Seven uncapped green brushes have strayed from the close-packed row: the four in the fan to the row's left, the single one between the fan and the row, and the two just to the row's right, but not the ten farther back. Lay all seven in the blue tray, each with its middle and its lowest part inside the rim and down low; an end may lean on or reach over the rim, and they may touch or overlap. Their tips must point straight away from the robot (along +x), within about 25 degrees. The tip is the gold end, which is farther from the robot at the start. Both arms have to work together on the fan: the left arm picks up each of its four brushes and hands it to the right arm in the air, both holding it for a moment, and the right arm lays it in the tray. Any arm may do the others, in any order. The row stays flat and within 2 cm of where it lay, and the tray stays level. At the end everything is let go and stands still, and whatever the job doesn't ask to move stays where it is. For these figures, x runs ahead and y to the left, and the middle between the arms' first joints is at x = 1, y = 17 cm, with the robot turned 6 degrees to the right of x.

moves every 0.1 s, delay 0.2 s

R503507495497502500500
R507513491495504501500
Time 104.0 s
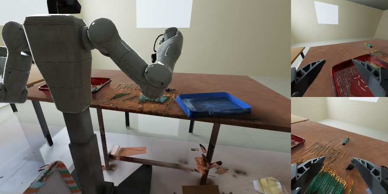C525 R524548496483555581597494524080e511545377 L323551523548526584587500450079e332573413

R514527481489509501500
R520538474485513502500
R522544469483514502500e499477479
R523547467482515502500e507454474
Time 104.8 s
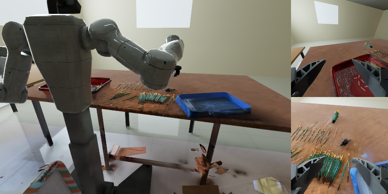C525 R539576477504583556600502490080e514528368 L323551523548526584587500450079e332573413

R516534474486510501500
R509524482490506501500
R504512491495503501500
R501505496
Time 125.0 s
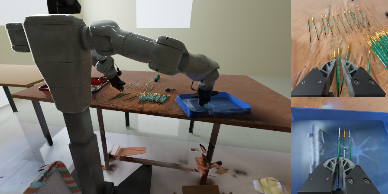C525 R589605443518591537598482495004e520521373 L456602494524585546589500454014e375514495

hold
R499501499
R499502498
R499502498
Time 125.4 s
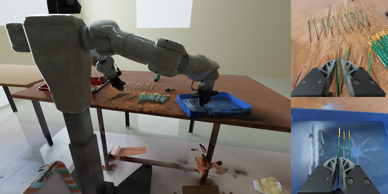C525 R590605444518591538598482495004e520523373 L456602494524585547589500454014e375514495

hold
hold
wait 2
R500500501500500500514 L501504501
R500500501500500500510 L503507503
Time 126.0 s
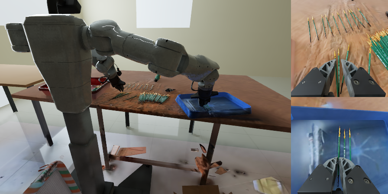C525 R589606443518591537598483496004e520523373 L456602494524585547589500454014e375514495

R499495500500499500507 L504511505
R497491500 L504513505500499500500
R497479501 L503512504
R495471502 L503509502
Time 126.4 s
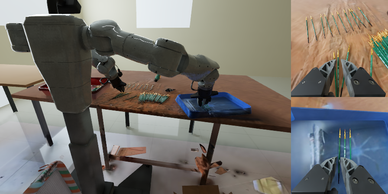C525 R589604443517591537598483496013e519522373 L457605497524585547589500455014e376515495

R487468507501501503500e494503493 L502506501e505499499
R479469511502502507500e495505495 L501505501e505498499
R470474523505503511509 L500502502501500501486
R463481527505504514509 L499502501500500501486
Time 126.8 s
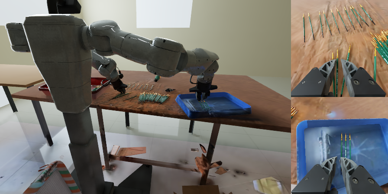C525 R583593445512592537599489494013e518522370 L458608497524585547589499455014e378516495

R457486529505504517505 L498502500
R455488532505504518500 L497503500
R454490532505504518500 L498497500
R452491531505504519500 L498492500
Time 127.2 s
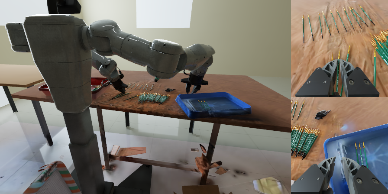C525 R566588455493590542598514487021e518524371 L459608497524585547589500455004e378515495

R452491531506504519500 L506482502498500495497
R454491531506504518500 L515475504496499491497
R454494526503503518500 L529471507492498483497
R453496524502503518500 L541469508489499476497
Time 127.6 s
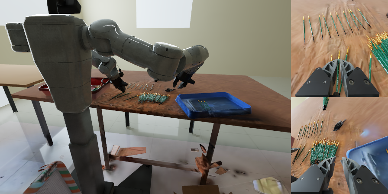C525 R545583469471580552589543483021e519524373 L461602498529585545589493456004e375515495

R452496524502504519500 L547473512486497470497
R452495525503504519500 L553476513484497467497e476540496
R452495526503504518500 L554478514483496467497e484549491
R452492529505504518500e506495508 L554478513482496467497
